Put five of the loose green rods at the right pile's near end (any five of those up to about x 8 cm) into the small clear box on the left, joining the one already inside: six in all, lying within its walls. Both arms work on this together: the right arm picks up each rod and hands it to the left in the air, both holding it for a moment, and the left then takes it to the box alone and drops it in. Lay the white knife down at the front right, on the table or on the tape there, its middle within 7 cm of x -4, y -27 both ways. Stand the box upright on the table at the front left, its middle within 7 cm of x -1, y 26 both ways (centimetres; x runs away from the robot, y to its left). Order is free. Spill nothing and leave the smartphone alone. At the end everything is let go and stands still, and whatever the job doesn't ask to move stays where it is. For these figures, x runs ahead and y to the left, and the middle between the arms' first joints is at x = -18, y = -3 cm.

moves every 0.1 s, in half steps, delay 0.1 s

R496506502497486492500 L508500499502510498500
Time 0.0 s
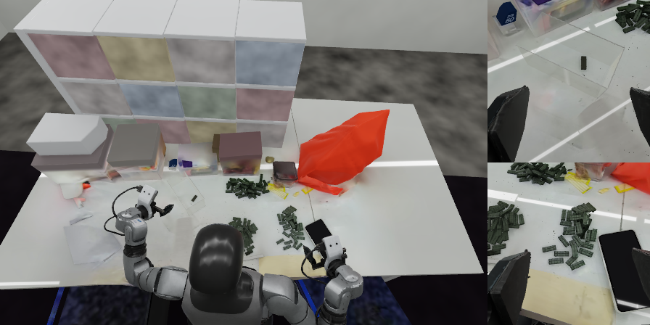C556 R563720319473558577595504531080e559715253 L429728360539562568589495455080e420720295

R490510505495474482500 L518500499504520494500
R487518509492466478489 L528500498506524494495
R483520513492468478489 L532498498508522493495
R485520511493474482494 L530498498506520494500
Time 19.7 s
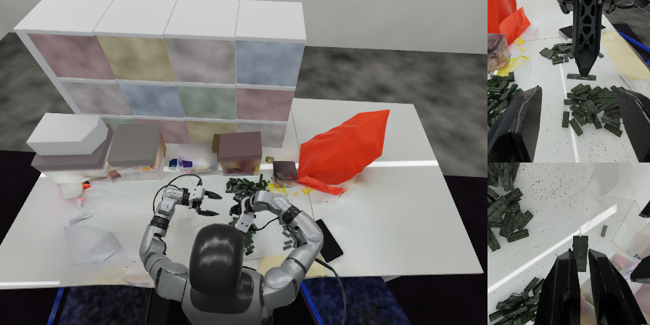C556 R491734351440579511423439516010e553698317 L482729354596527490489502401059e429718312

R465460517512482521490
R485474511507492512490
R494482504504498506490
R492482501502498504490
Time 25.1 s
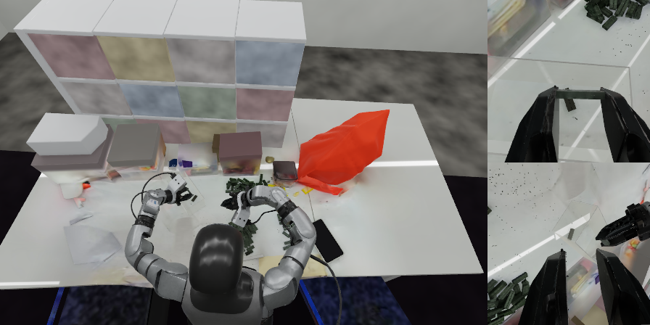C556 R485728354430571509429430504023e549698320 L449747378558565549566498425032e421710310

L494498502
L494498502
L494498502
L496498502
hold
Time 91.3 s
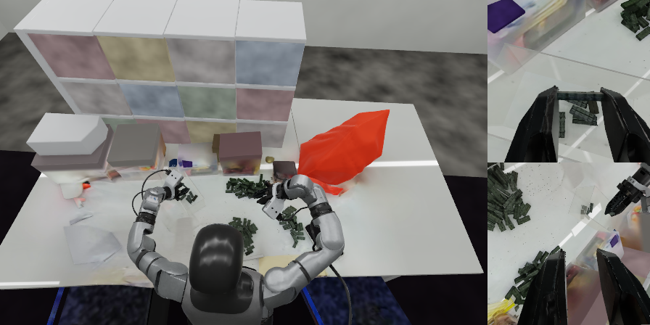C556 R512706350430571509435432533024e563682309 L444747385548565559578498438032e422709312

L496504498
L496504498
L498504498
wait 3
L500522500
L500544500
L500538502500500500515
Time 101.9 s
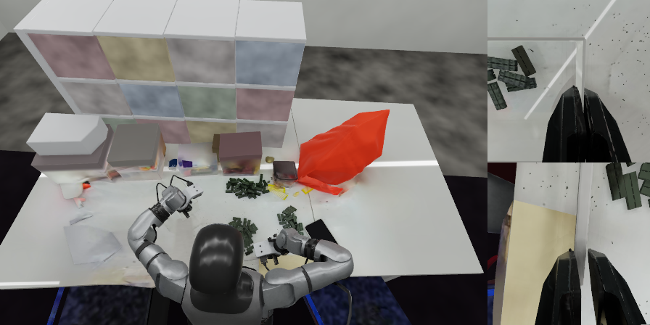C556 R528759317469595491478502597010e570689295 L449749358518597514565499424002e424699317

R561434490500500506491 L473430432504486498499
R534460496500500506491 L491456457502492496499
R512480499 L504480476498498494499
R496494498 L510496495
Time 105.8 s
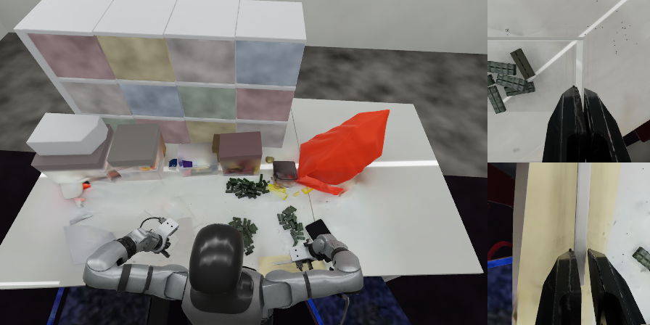C556 R556764314465593492480501598009e573686287 L433753324515597521581500442002e414674288

R508524497 L493528484496494500499
R504518496 L495522488
R504514496 L491518489
R504508496500500498515 L491512489496498502529
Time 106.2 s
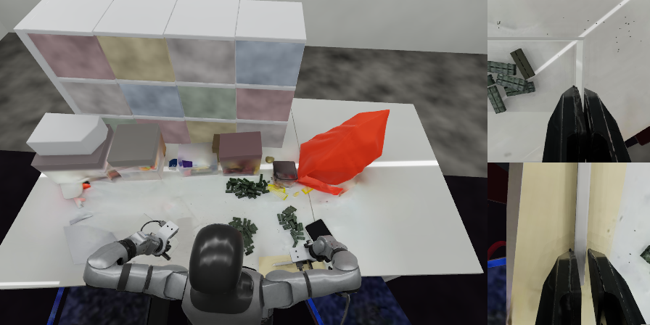C556 R557767314465593492480501598009e572688288 L433756323516596522582499443002e413675288

R502506496500500498515 L495512488494498502529
R502504496500500498512 L495510486494498500520
R504504494 L495510486494498500500
R504504494 L495506490
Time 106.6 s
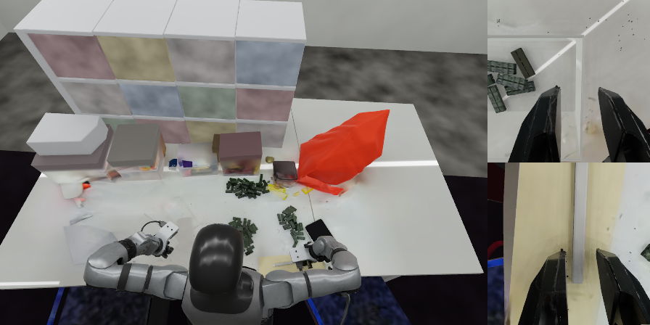C556 R557767314466594493481501598023e572688288 L433756323515596522582500443029e413676289

R502502496 L493508488494496502500
L493506488494498500500
R500482498 L497488490
R500464500 L500466494
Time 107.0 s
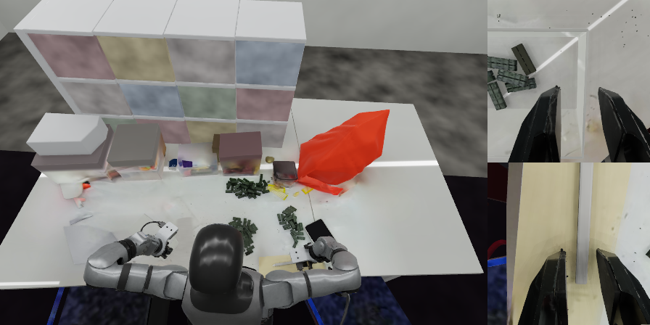C556 R557767313466594492481501598023e572687288 L432757322514597520583499444029e413675288

R500432502 L500432498
R494410504 L508410499e514472445
R492432505 L508434501e505492456
R486468503 L507480483492498499500
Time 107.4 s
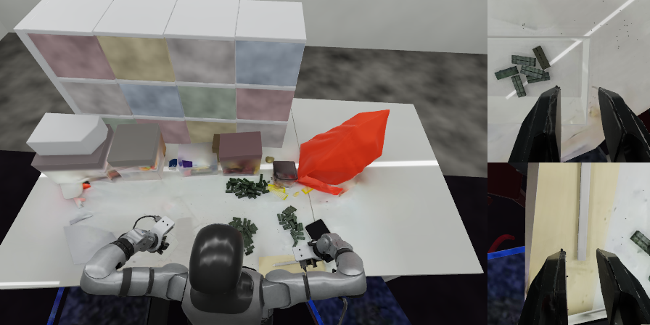C556 R559756313469595492481501598023e572681285 L432744325514596524582502443029e416669283

R486494505 L496512472486496501500
R494496506 L501504492
R497496508 L502502498
R497496508
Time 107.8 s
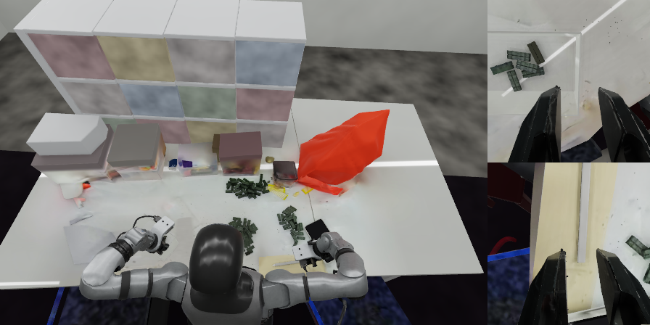C556 R558754312467594492480502598023e572679283 L432743322514597520583499444029e416670281

R496498506
hold
hold
hold
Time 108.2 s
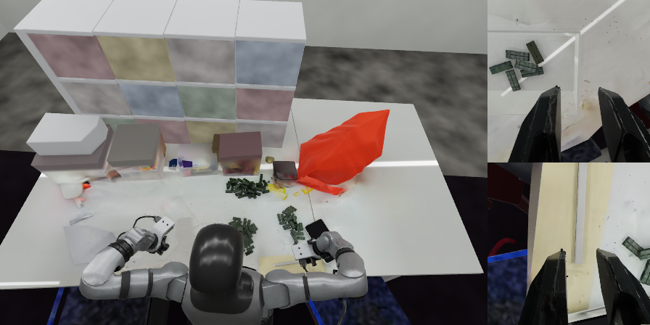C556 R557754313466594492480501598023e572679284 L432744322514597519583499444029e415670281

hold
hold
hold
hold
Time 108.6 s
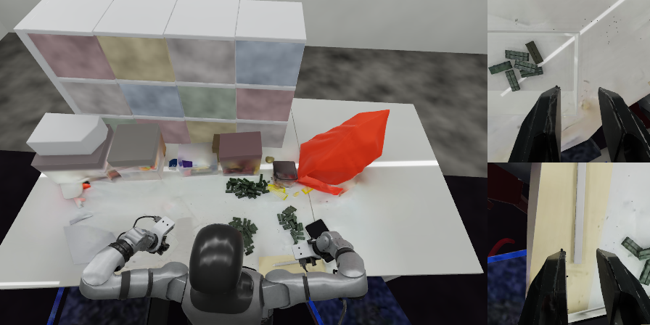C556 R557754313466594492480501598023e572679284 L432744322514597519583499444029e415670281

hold
hold
hold
hold
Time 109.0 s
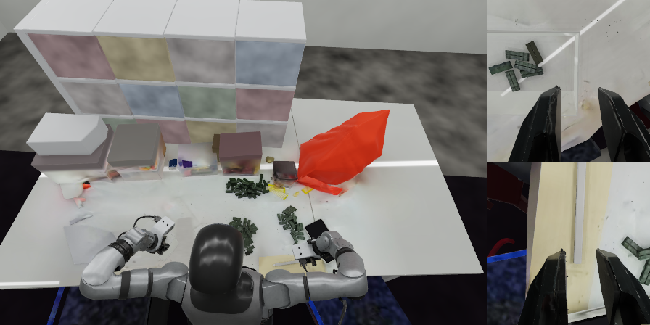C556 R557754313466594492480501598023e572679284 L432744322514597519583499444029e415670281

hold
hold
hold
hold
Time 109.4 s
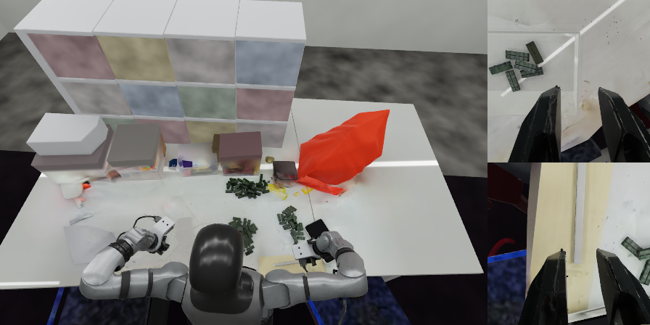C556 R557754313466594492480501598023e572679284 L432744322514597519583499444029e415670281

done
